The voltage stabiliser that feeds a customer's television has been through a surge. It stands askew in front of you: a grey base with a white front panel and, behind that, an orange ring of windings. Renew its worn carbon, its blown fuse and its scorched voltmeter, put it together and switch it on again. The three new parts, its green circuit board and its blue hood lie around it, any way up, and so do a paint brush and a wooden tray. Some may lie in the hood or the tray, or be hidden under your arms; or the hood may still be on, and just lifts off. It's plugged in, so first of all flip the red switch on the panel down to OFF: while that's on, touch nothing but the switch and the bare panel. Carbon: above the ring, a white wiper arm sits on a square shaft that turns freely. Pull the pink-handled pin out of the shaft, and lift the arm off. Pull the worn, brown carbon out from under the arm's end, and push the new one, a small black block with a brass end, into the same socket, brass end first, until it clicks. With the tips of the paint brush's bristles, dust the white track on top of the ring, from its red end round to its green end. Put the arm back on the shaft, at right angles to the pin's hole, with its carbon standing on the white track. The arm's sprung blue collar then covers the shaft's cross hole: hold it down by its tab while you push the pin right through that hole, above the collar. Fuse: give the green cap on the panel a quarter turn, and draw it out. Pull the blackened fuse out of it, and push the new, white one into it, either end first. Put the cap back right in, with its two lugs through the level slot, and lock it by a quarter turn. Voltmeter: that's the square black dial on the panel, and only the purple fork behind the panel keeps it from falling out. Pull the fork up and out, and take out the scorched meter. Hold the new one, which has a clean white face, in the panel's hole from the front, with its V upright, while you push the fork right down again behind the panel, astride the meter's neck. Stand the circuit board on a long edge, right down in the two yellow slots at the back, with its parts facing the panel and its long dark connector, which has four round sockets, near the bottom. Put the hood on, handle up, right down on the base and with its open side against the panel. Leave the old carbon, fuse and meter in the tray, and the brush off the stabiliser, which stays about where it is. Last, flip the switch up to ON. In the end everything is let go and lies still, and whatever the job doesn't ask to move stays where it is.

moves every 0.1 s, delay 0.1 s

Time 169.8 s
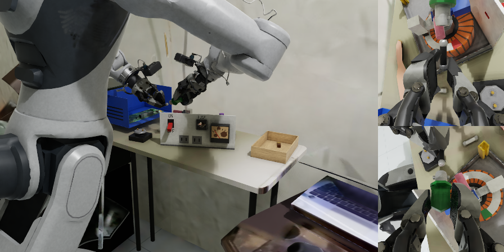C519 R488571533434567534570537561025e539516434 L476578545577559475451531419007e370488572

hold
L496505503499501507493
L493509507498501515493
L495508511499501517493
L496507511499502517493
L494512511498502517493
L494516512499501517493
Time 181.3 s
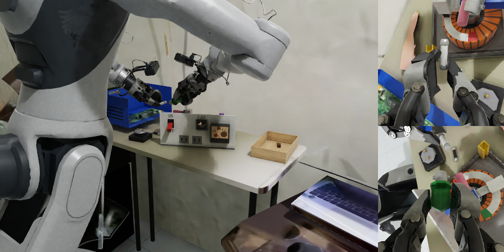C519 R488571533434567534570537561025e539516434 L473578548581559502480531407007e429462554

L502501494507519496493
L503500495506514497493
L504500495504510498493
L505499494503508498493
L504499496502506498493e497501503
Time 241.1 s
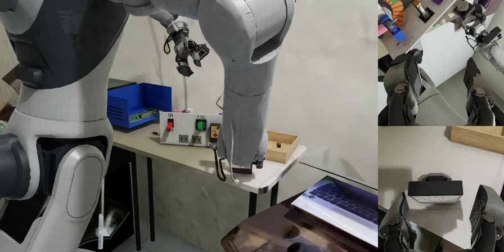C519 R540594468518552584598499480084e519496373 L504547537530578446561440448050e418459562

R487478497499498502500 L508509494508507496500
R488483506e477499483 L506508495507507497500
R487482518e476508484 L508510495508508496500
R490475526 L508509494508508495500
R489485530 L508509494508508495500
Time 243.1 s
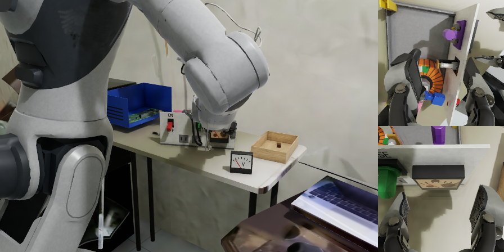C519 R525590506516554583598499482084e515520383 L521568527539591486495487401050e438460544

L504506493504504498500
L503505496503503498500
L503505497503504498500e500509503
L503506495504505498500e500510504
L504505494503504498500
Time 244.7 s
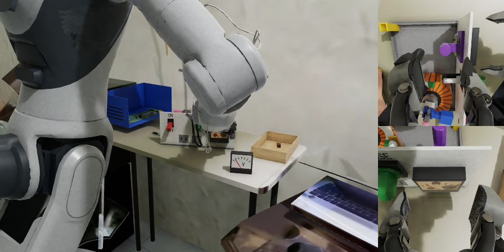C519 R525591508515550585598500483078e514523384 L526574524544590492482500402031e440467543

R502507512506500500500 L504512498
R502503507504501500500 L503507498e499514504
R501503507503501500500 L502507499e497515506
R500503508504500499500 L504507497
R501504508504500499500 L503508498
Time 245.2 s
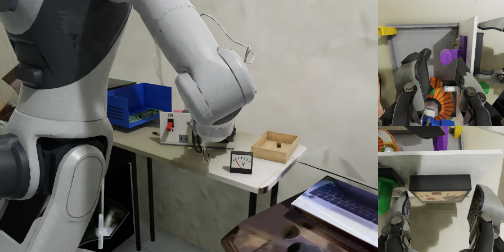C519 R526594513516543589598501482077e510528386 L528578524543590492483499402028e440473543

R501503504 L502505498
L501505498
L502506498e499513502
L502507498e498515502
L503506498
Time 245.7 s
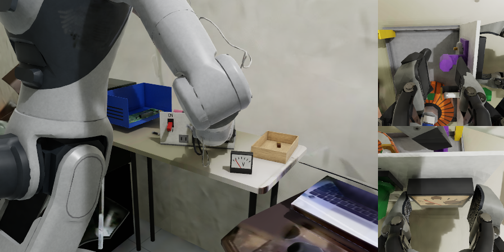C519 R526595514516541590598501482077e510530388 L529581523543590492482500402028e441477543

L502503499
L500501498
R500499500500500500460 L499501498501501501472
R500499500500500500460 L500500498501501501472
R500500500500500500460 L501500500500500500483
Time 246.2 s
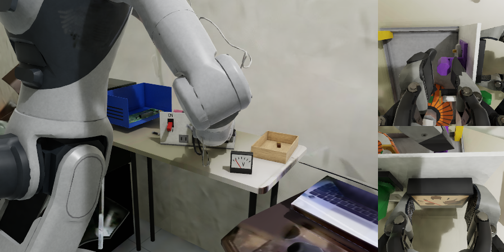C519 R526595514516541590598501482069e510530388 L529582523542590492482500402016e441479543

R500500500500500500460 L500500500500500500485
R500500500500500500460 L500500500500500500485
L500500500500500500485
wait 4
L500494500
L500488500
L501484500
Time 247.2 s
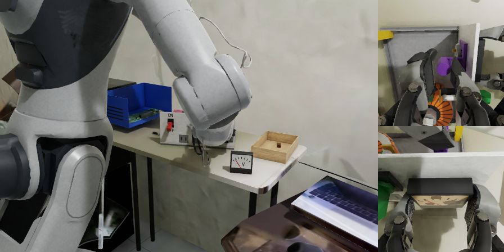C519 R526595514516541590598501482069e510530388 L529580523542590492482500402016e440477543

L501484500
L500483500e494493508
L500482500e493494509
L501479500
L501477499
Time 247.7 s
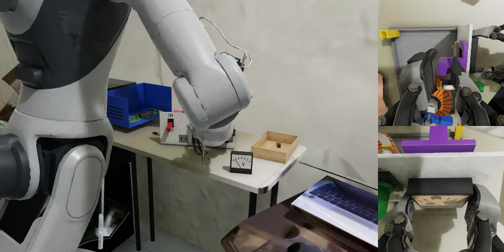C519 R526595514516541590598501482069e510530388 L529572523542591492482500402016e439474545

L501484500
L500494500
L499500499
hold
hold
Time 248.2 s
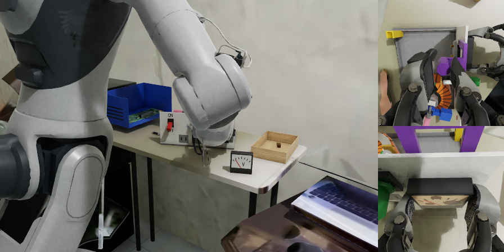C519 R526595514516541590598501482069e510529387 L529568523542590492482500402016e438471546

R499499495
R498499490
R497499485
R497499483
R499499482
R501498481498501501490
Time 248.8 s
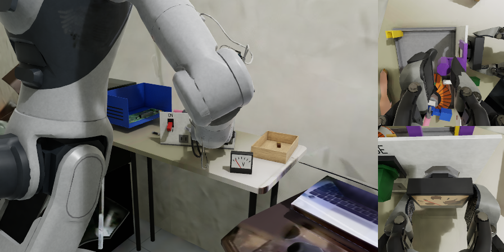C519 R525594507516541590598501482069e511525383 L529568523542590492482500402016e438471546

R511492478492503503490
R519487476488505504490
R516487484492503501490
R519491492490503502490e521478501
R528494495486505505490e524480507
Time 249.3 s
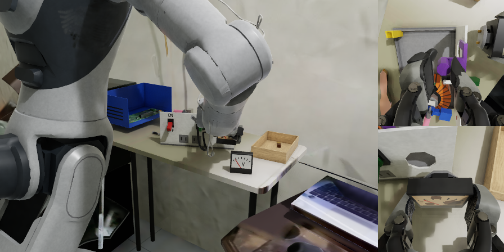C519 R531592498519557580596504474069e517515380 L529568523542590492482500402016e438471546

R527488501491503502490
R528489505491503501490
R531495505487505503490
R532491509491505502490
R533491510492505502490
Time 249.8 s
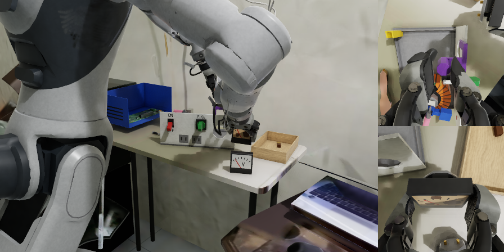C519 R546589499521573565594503466069e524513385 L529568523542590492482500402016e438471546

R534494507488506504490
R532491509491505502490
R533492511492505502490
R534498508488506504490
R531496509491505503490
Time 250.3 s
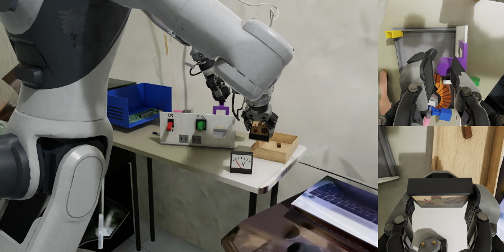C519 R561589499520587545590501457069e528518395 L529568523542590492482500402016e438471546

R523504510496503501490e508506522
R516516505498502501490
R512518503498501501490
R508515502
R505513502
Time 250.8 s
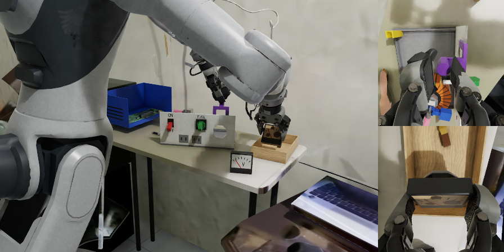C519 R569594502520589541589500454069e530522403 L529568523542590492482500402016e438471546

R503512501
R502509501
R502506501
R501505501
R501505501
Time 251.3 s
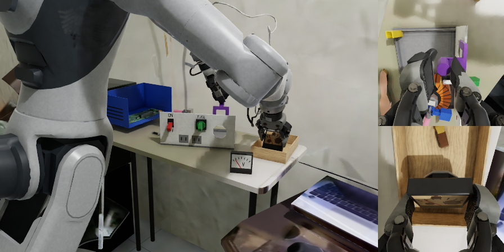C519 R570599502520589540589501454069e529524405 L529568523542590492482500402016e438471546

R500507501
R500507500
R500504500
hold
hold
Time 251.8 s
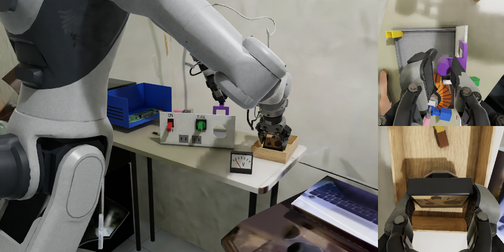C519 R570601502520589541589501454069e529525406 L529568523542590492482500402016e438471546

hold
hold
R500500500500500500514
R500500500500500500511
R500500500500500500510
hold
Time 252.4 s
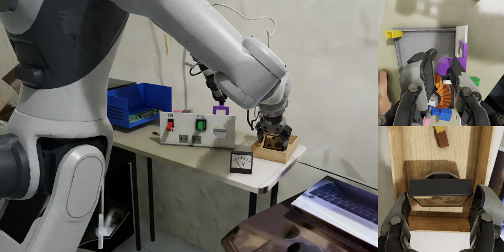C519 R570601502520589541589501454079e529524406 L529568523542590492482500402016e438471546

hold
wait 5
R498490497
R497479493
R495464487
R492456483
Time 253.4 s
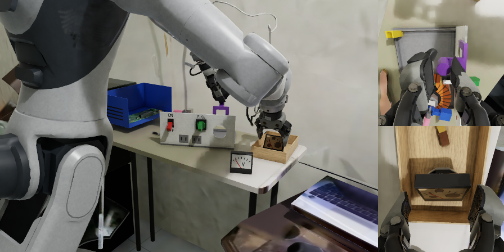C519 R568594500520589541589501454080e530519401 L529568523542590492482500402016e438471546

R484471479505497497505
R475489476509495496505e502455460
R470505470506496497500e503452467
R472505469505495496500
R471505470507494496500
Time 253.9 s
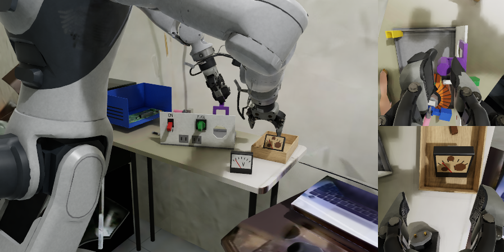C519 R559585492523580556591503459084e533500389 L529568523542590492482500402016e438471546

R471507469506494497500
R471508466505494497500
R472506465506494497500
R473506465505494497500
R474504467506495497500
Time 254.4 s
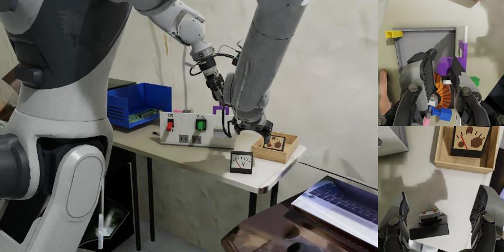C519 R546585479523568570594502467084e538477392 L529568523542590492482500402016e438471546

R474502468508495497500
R476503470507496498500
R484510474507496498500
R492514480508496497500
R495516483507497498500
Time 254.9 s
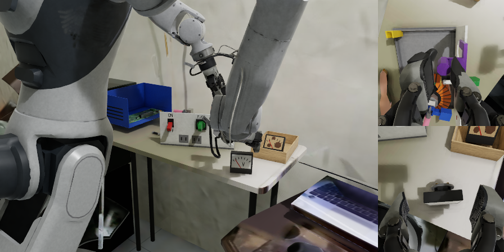C519 R537587468519554582597501476084e538478391 L529568523542590492482500402016e438471546

R497511488505499499500
R499510492504499499500
R500509494504499498500
R502509495504499498500
R501508496503499499500
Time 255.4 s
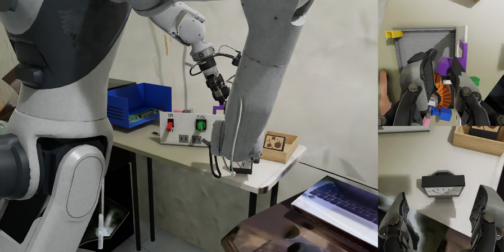C519 R536591464518546587598500480084e534486386 L529568523542590492482500402016e438471546

R502507496503499499500
R502506497503499499500
R503506497503500499500
R502503499
hold
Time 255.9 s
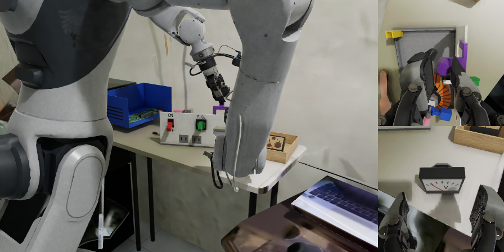C519 R536594462517542589598500481084e531492383 L529568523542590492482500402016e438471546

hold
hold
R502506507
R503510512
R503509511
R503507510
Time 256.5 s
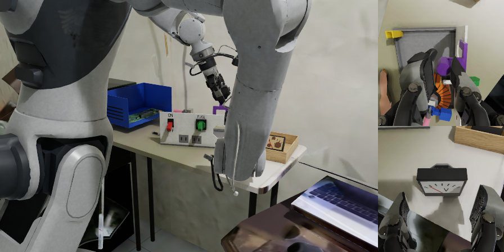C519 R537597466517542589598500481084e529496382 L529568523542590492482500402016e438471546

R502508509
R503506508
R502505506
R501503503
R501504503
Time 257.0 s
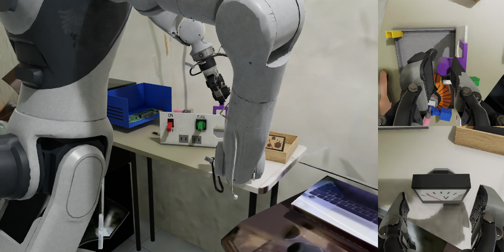C519 R538600469517541589598500481084e527501381 L529568523542590492482500402016e438471546

R501505504
R502505505
R501504505
R501502503
hold
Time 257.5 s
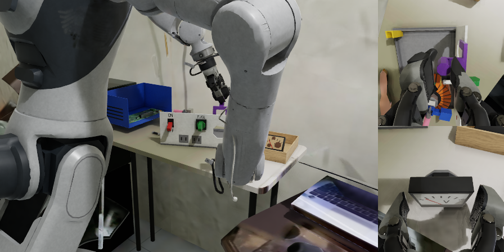C519 R538602471517541589598500481084e525503381 L529568523542590492482500402016e438471546

R501501500500500500460
R500501500500500500460
R500500500500500500460
R500500499500500500460
R500500499500500500460
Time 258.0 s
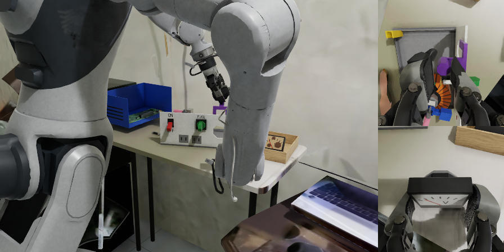C519 R538602471517541590598500481069e526503381 L529568523542590492482500402016e438471546

R500500499500500500460
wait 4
R499489504
R497478509
R491480522
R486489531
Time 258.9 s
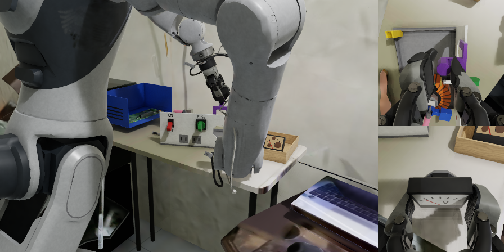C519 R537597474518542589598500481069e527501381 L529568523542590492482500402016e438471546

R488492529
R489493531
R488497534
R488496535
R488495534e496519507
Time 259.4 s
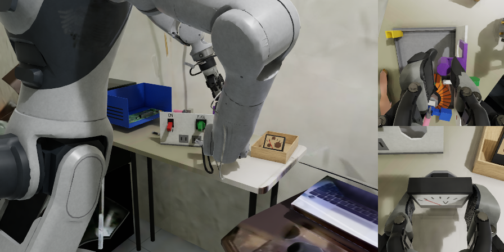C519 R531595488517542589598499481069e525506382 L529568523542590492482500402016e438471546

R488496531501499501490e498518509
R489495529
R492496523
R495497514
R495497512
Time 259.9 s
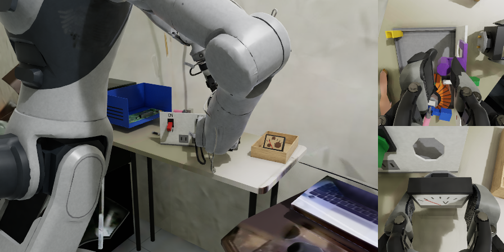C519 R527595499516542589598500482069e523514385 L529568523542590492482500402016e438471546

R496498512
R495498513
R496498511
R496498509
R497498509
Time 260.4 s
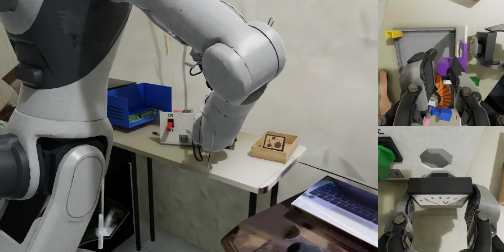C519 R525595503516542589598500482069e522517386 L529568523542590492482500402016e438471546

R497498509
R497498509
R498498506
R499499503
R500499502
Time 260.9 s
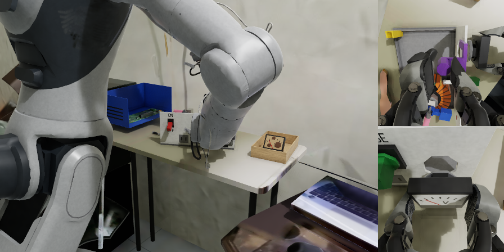C519 R524595506516542590598501482069e521519387 L529568523542590492482500402016e438471546

R500499502
R500499502
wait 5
R500499504501499500507
R501499508
R502500510
R502500510
